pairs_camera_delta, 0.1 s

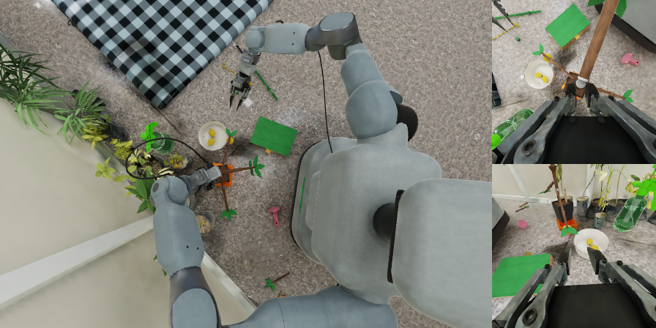R -56 -266 1068, -34 81 47, -92 -40 3, 33. L -114 39 940, 37 -15 92, 49 87 -5, 14. Camera 1251, -1 -6 -100

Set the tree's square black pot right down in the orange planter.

R: position x=+0 y=+0 z=+0 rotation rx=+0.0 ry=+0.0 rz=+0.1 grip=-1 | L: position x=-5 y=+2 z=+3 rotation rx=-0.1 ry=+0.4 rz=+8.2 grip=-14
